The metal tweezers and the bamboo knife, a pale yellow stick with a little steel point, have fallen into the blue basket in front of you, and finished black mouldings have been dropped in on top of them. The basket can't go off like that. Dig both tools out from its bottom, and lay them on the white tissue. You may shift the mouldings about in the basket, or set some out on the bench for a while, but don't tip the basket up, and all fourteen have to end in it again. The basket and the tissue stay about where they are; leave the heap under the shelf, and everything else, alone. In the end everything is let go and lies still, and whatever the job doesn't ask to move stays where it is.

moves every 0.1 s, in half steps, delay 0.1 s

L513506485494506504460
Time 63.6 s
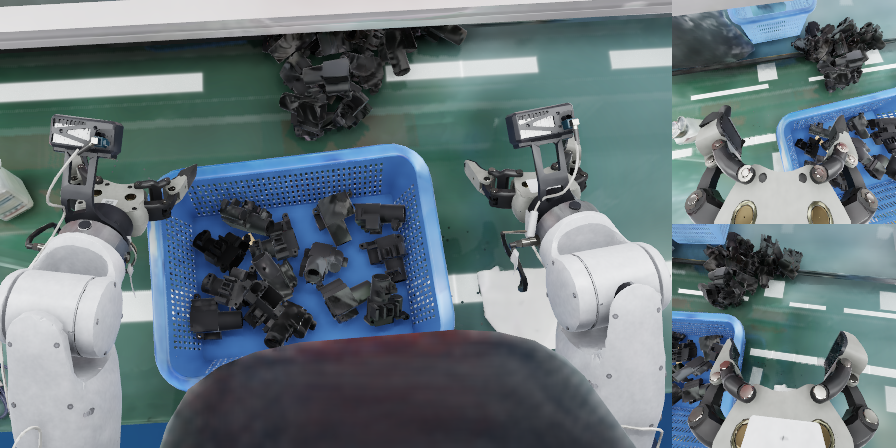C576 R555701327479558579597503523121e574697205 L438695322511556582599499487121e433692198

L526514472488514507460
L539518458483520509469
L545522451481522511488
L534514464485516509500
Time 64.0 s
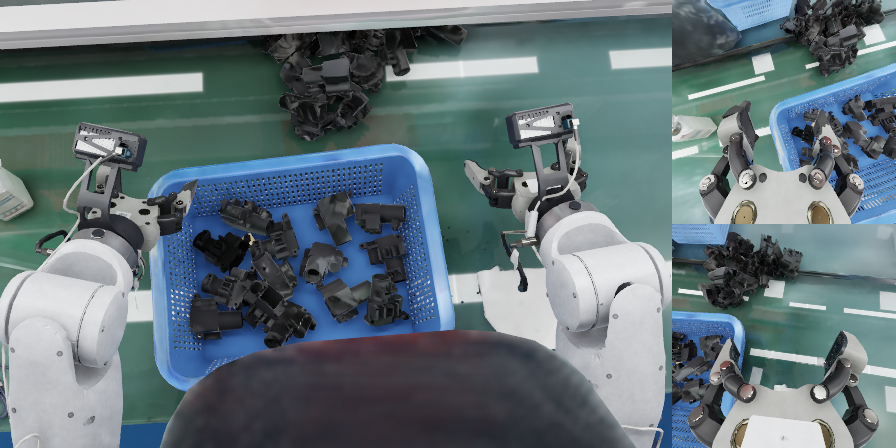C576 R555701327479558579597503523121e574697205 L445699314517566573597503475078e430692197

L534514464485516509500
L541518457481522511500e466494506
L534514466488518507500e462492506
L530514466487516509500
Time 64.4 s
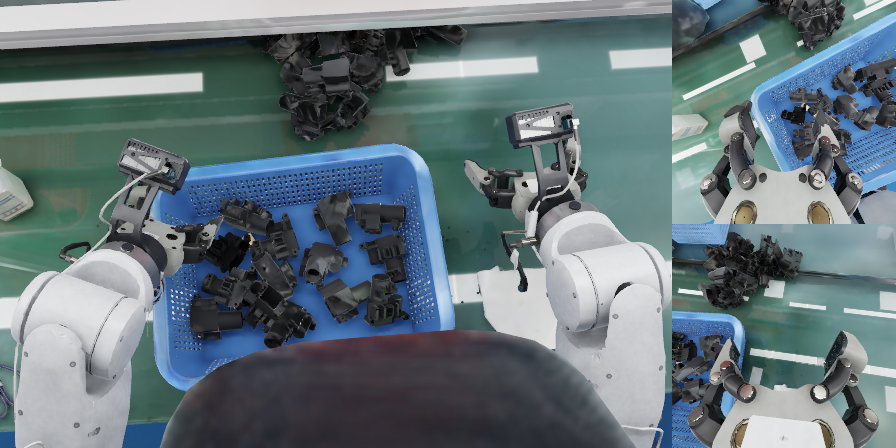C576 R555701327479558579597503523121e574697205 L452703307521575563593505463078e427691198

L541520455481522511500
L534512466487518509500
L532512466487516509500e424476531
L541520455481520511500e362444563
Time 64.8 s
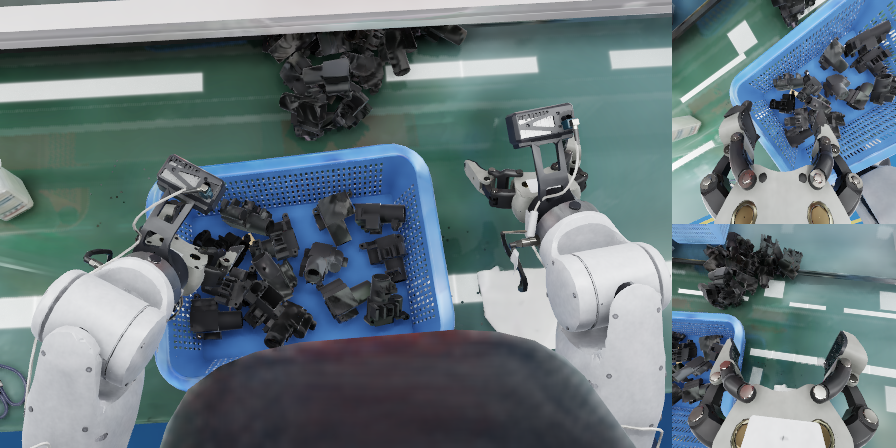C576 R555701327479558579597503523121e574697205 L459706299523582552588505452078e422690201

L526516466487520513500
L522520467489518513500
L535530458483518509500e440454560
L531532460485518511500e448454563
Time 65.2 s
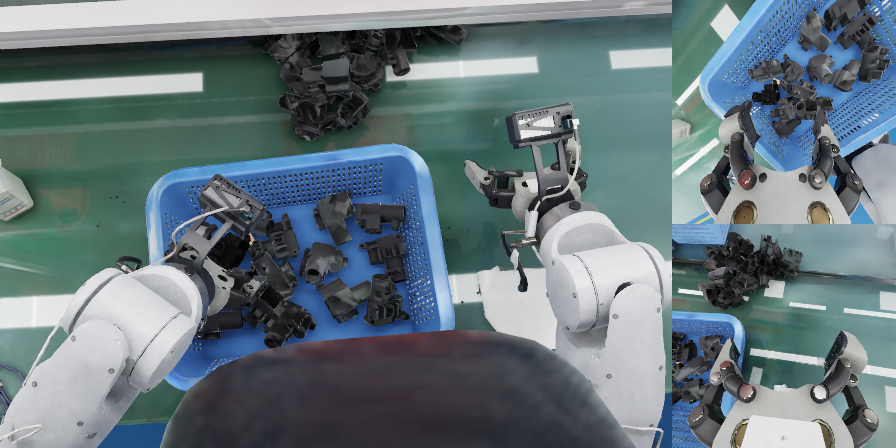C576 R555701327479558579597503523121e574697205 L466710291524589539581504441078e404682210

L518532477493512510500
L513534487496506504500
L509532489e485486511
L509526491e479480515
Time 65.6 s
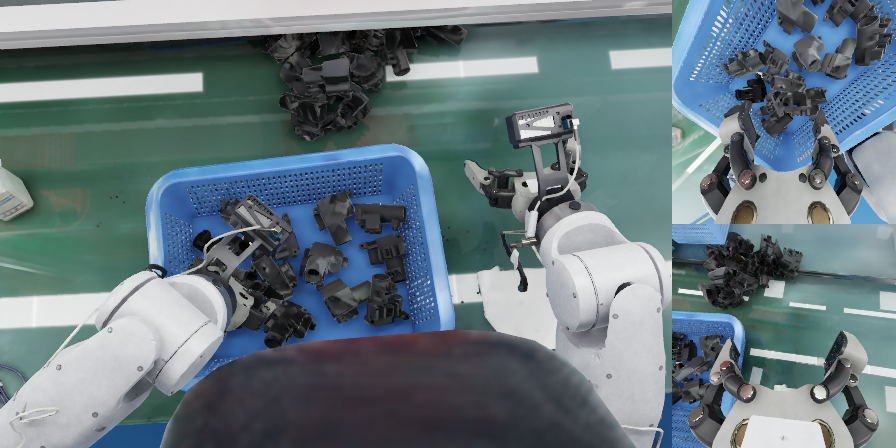C576 R555701327479558579597503523121e574697205 L470717286523592532576504435078e398677217

L502522494500502504500
L502518494
L502514494498502500500
L504514494e485482517
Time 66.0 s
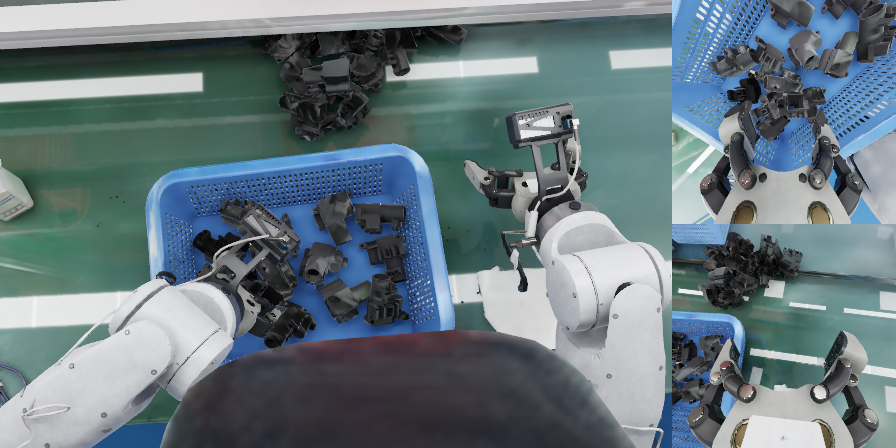C576 R555701327479558579597503523121e574697205 L471721285522592532575505434078e396675218

L504514494e483478521
L498514498
L500510498
L498504500
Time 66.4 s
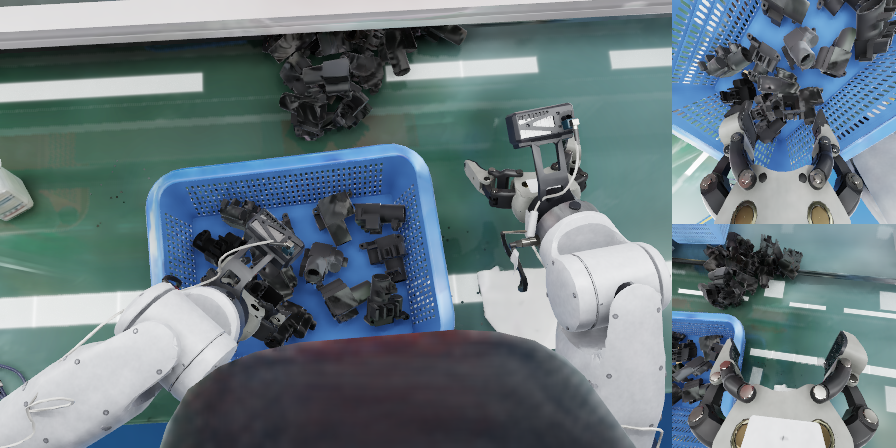C576 R555701327479558579597503523121e574697205 L473723284523592531575504434078e394672220

Le495492512
Le495492512
hold
hold
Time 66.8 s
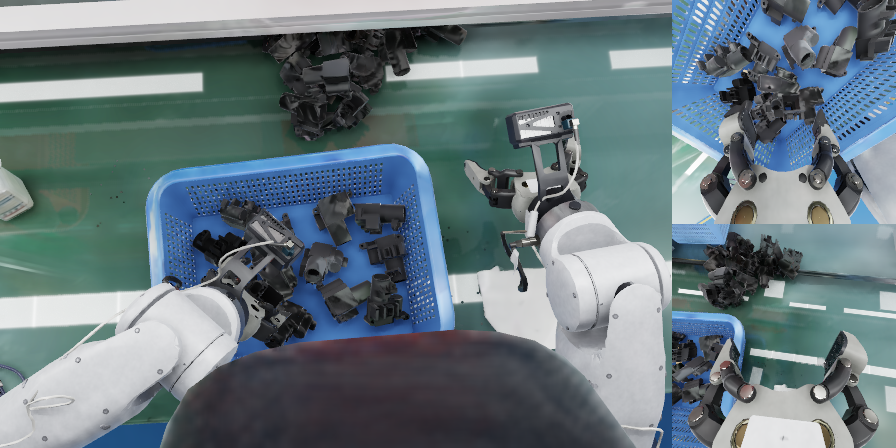C576 R555701327479558579597503523121e574697205 L473723284523592531575504434078e394671221

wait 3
L500512502498500504500
L502522504496500506500
L504530502
L504534500e497494508
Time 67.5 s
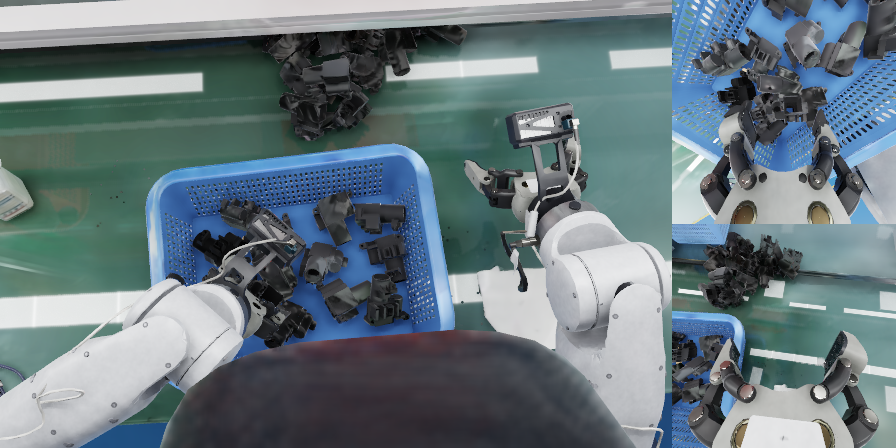C576 R555701327479558579597503523121e574697205 L472727285520593530575505434078e395672222

L502538498e495492508
L496538500
L498522498500500500460
L500508496500500500460
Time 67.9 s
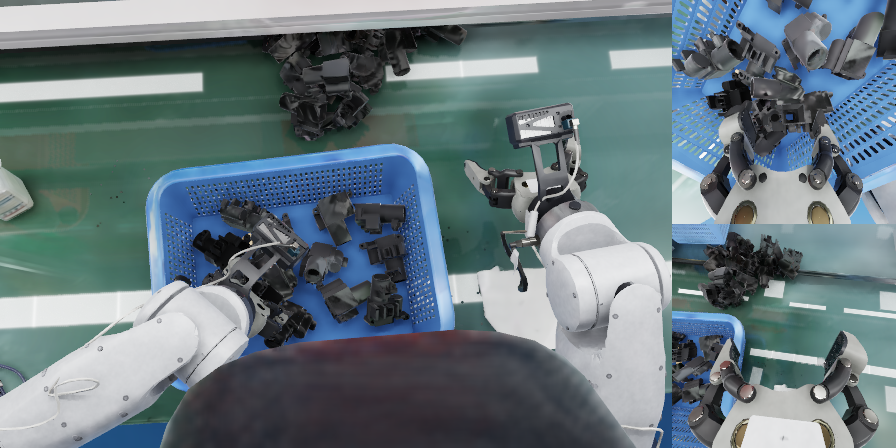C576 R555701327479558579597503523121e574697205 L473733285520593529575505434074e394672223

L500502498500500500460
L500502498500500500460
L500502498500500500460
L504486500
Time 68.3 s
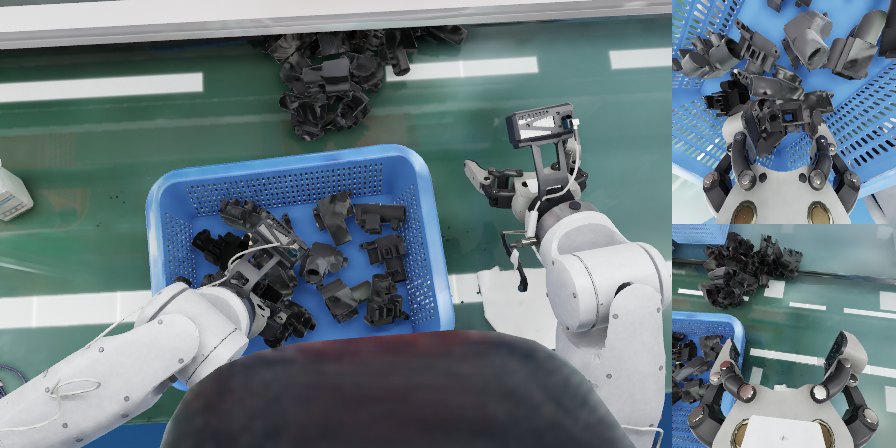C576 R555701327479558579597503523121e574697205 L473733285520593530575505434070e394672223

L506470502
L511446509
L517432513e499480542
L519428515e499474550
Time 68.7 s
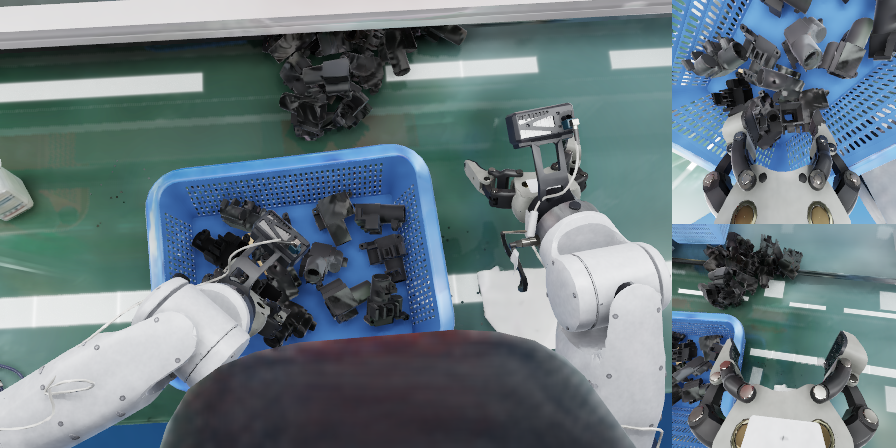C576 R555701327479558579597503523121e574697205 L473727285520594529575504434070e395671225

L513430515
L507456510
L508482507
L504496500
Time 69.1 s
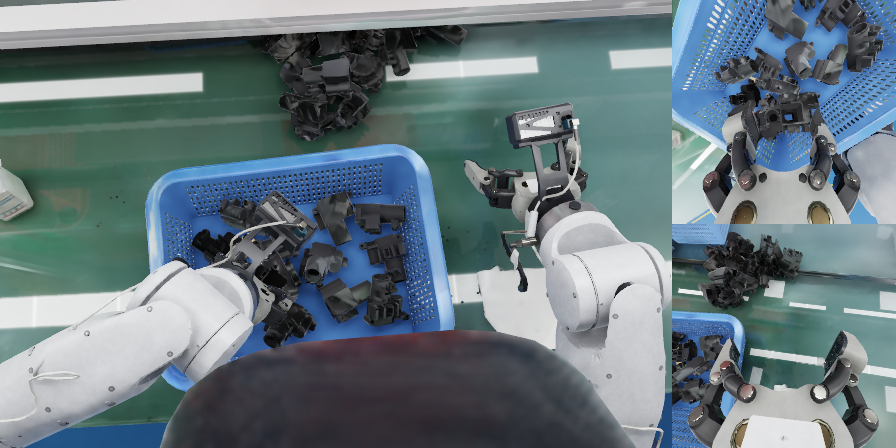C576 R555701327479558579597503523121e574697205 L475716287520593530575505434070e395667232

hold
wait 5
L510500525500492500490
L523500550502484498490
L530500564504480498490
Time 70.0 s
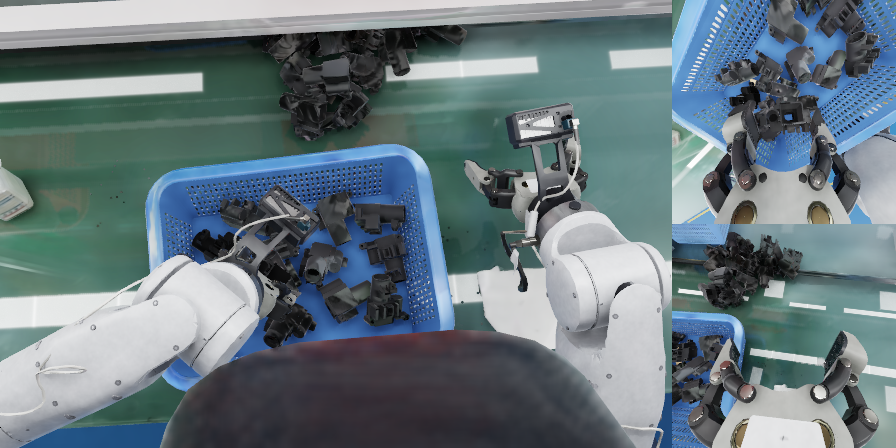C576 R555701327479558579597503523121e574697205 L477716290519593530578504437070e397668235

L530500564502478498490e536488558
L532500566502478498490e534478564
L527500572504480500490
L530504568504480500490
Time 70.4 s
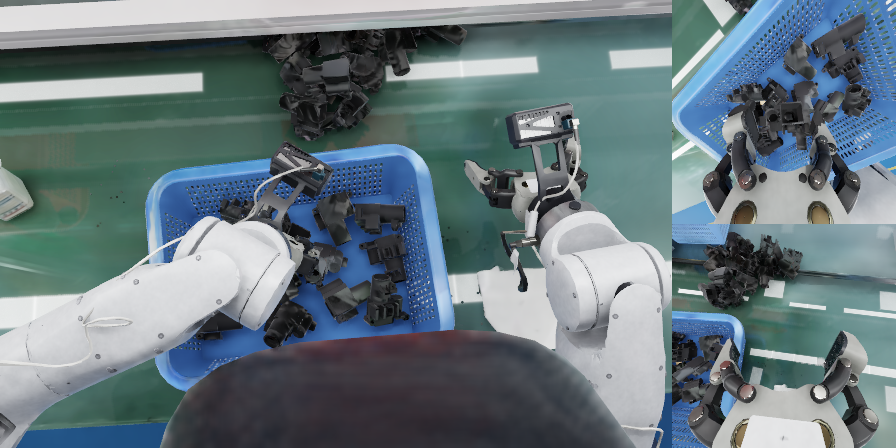C576 R555701327479558579597503523121e574697205 L483716303516592535587504451070e405667245

L528506562504480498490
L521528543502484500490e534496526
L512548531500486500490e527500516
L503558514498492502490
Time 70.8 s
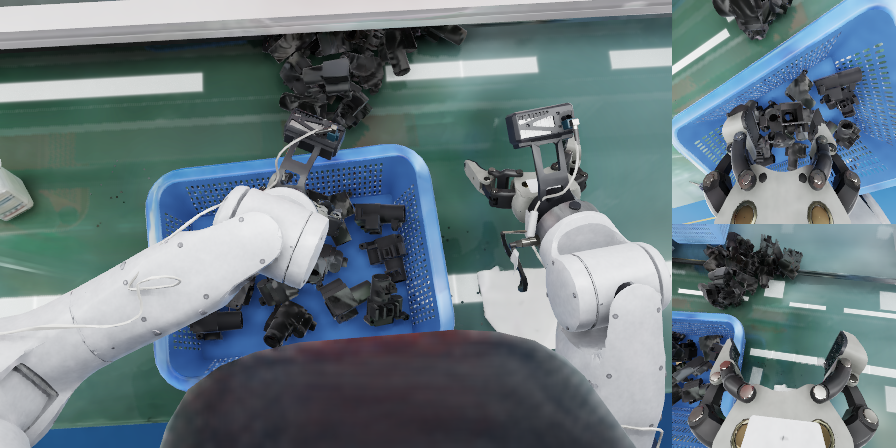C576 R555701327479558579597503523121e574697205 L489719314512591539593504463070e414668251

L502558504496496502490
L500538496498498502514
L498514496500498502514
L500502500500500500511
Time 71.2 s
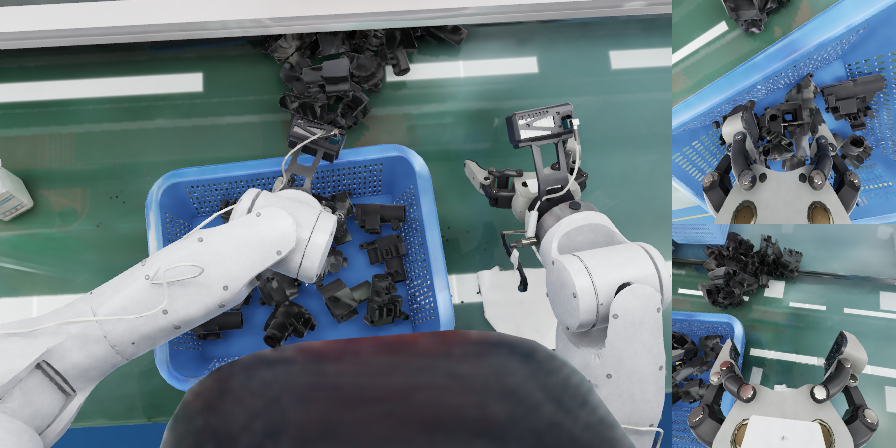C576 R555701327479558579597503523121e574697205 L489728315510592538594504466075e417670250

hold
hold
hold
hold
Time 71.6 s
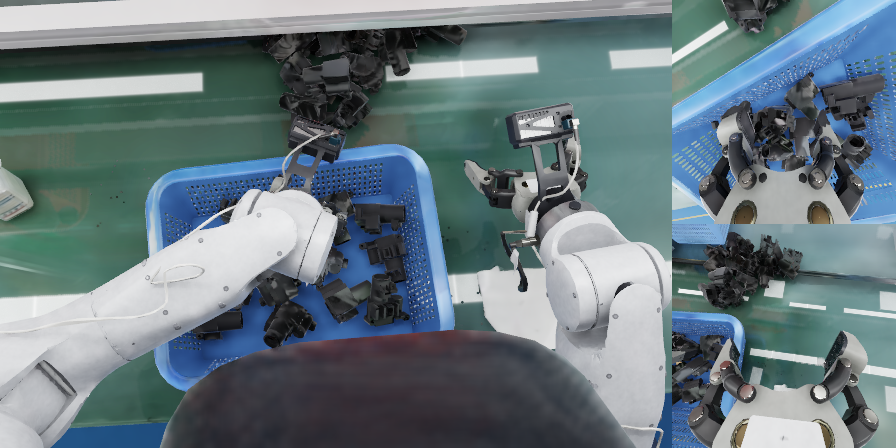C576 R555701327479558579597503523121e574697205 L489728315510592538594504466082e417670251

L498474500
L496446498
L484430499
L470432496504498498500
L464438494
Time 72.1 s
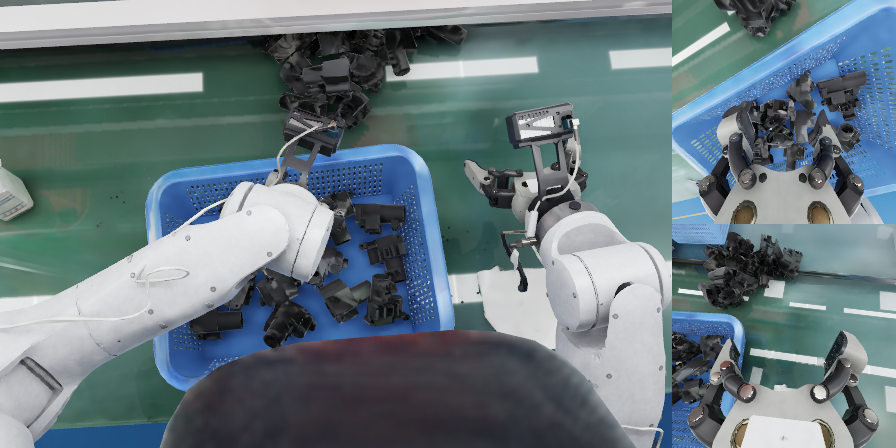C576 R555701327479558579597503523121e574697205 L487718314510592538594504466082e413666252

R484502493498496500460 L450460491506498498500e443468488
R469504486496494500460 L437478488508498497500e430472471
R459504483494492500460 L423490483508498499500
R473504488496494500460 L453494487
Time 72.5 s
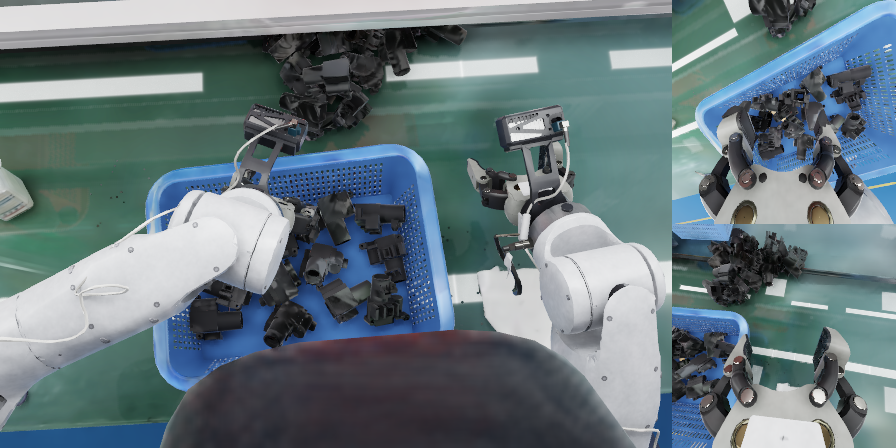C576 R551701325477559577596503526083e573697205 L477710312512590542594503467082e402661249

R465504486496494500468 L455494489504498498500
R445506478492490497483 L443490486506498496500
R432506474492486499495 L425492483506496498500
R457500485496492500500 L453494487
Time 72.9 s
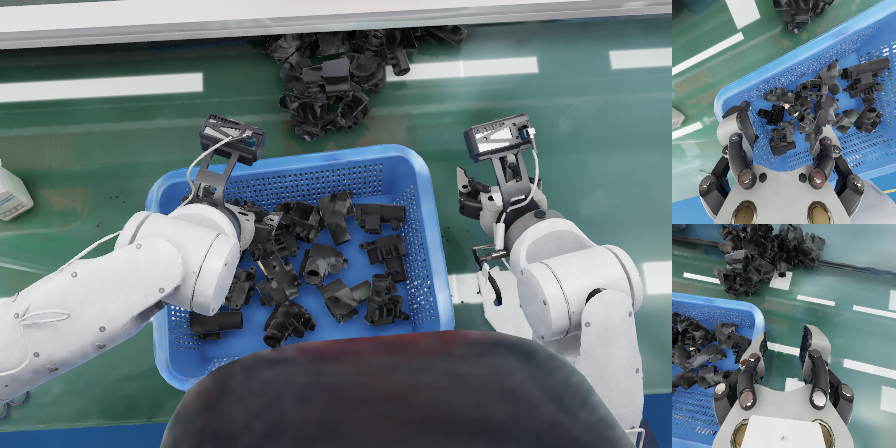C576 R542703321473563573595503532046e572697205 L466708309513588546595503469082e393659240

R459502483494492500500 L453494487502498498500
R445504478492488499500 L441490484506498496500
R433502476492486499500 L423490483506496498500
R459500485496492500500e505500510 L453496487
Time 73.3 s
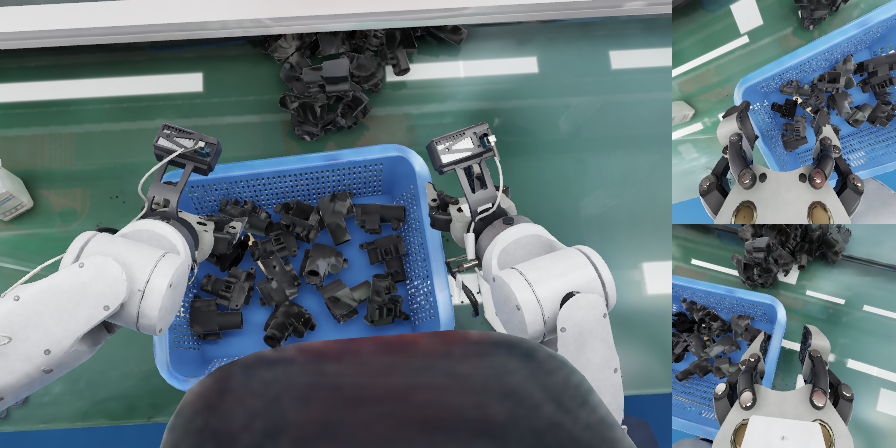C576 R532704317468567567592505539046e570697206 L455706307514586550595502470082e384655230

R457500485496492500500e507500510 L453494489504498500500
R447506479494490498500 L441490484506498496500
R434506474492488497500 L423490481506496498500
R457502483494492500500 L449496487
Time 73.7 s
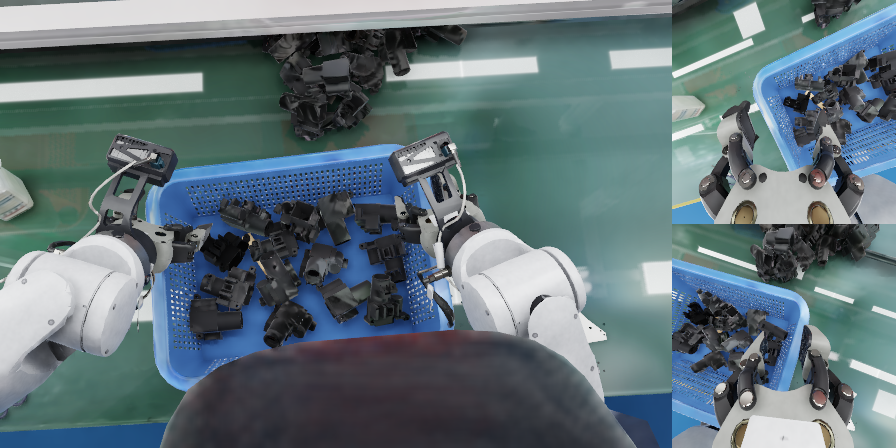C576 R522705313465570562589505544046e570697208 L444704305515583553596501471082e377647219

R457500485496490500500 L451496487504498500500
R445506478494488498500 L441490484506498496500
R434506474492486499500e490500523 L423490481506496500500
R457502485494492500500e501500520 L451496487
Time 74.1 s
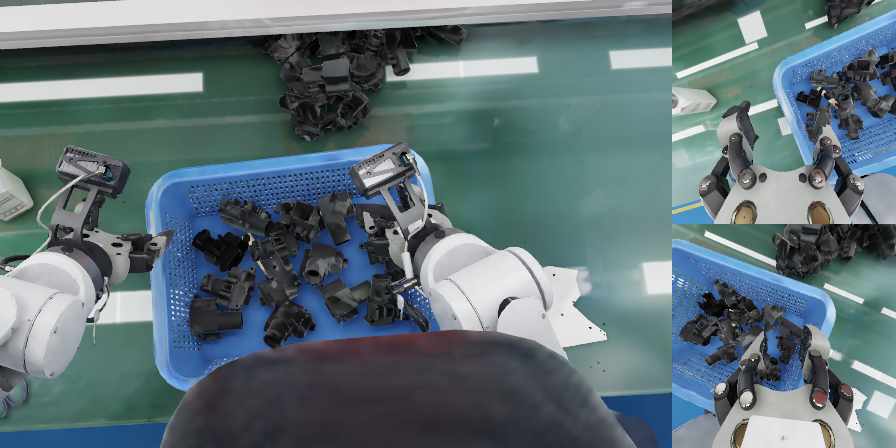C576 R512707308461573556586507551046e567698211 L433702302516580557596500473082e372634210

R459502485496492498500 L451496485502498500500
R447506479492490497500 L441490482504498496500
R434506472490486499500 L419490481506496500500
R457500485496492500500 L449498487
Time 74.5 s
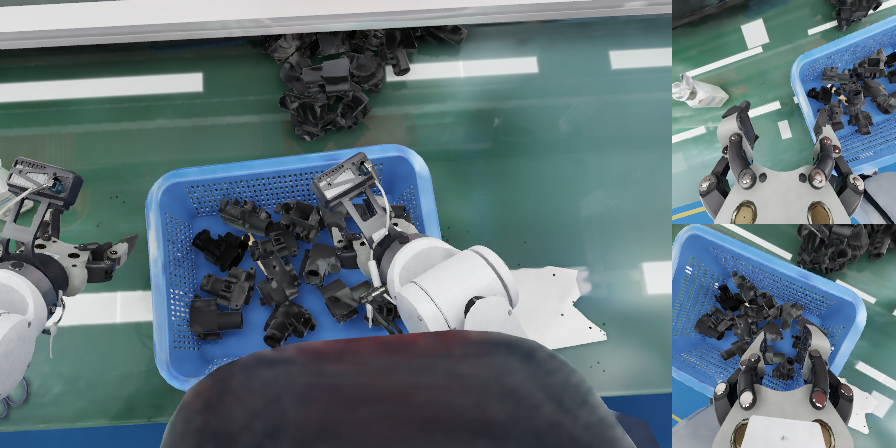C576 R502708304458577549582509556046e564698214 L423700300518577561596499473082e370618203

R459502485496492500500e495498520 L447500485502496502500
R445508478492490499500e490496527 L439492482504498498500
R436508474492486497500 L419492481504496500500e521416487
R459504485496492498500 L445496488e514448497
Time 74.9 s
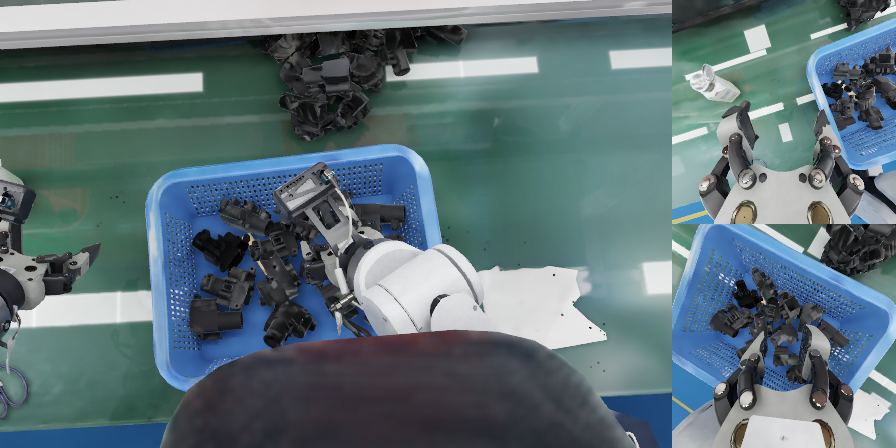C576 R492709300456579542578511561046e561697218 L412698297518575564597499474082e372604200

R459514487494496498500 L475504490
R451528485490498495500 L498502496
R443530480490496497500
R465518488494498498500e491496515
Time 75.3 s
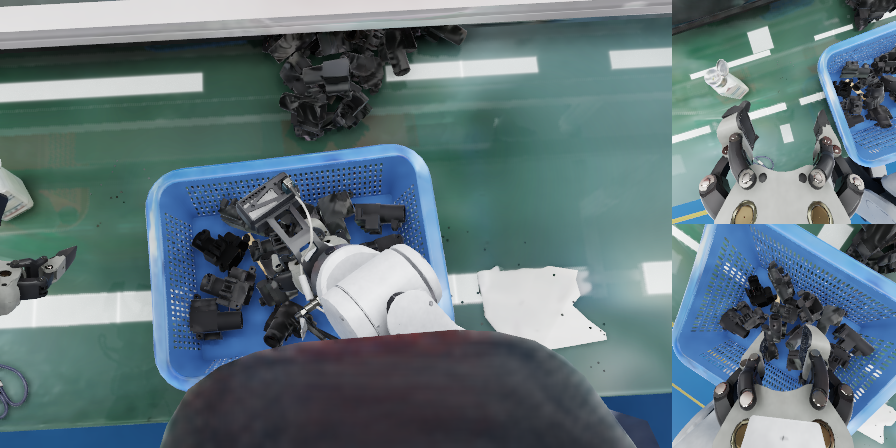C576 R481714296456583535576513564046e556697221 L407698296517575565597500475082e374599200

R480522497496502498500e499498514
R488528503498504496500
R490532499496506496500
R488524499498506498500
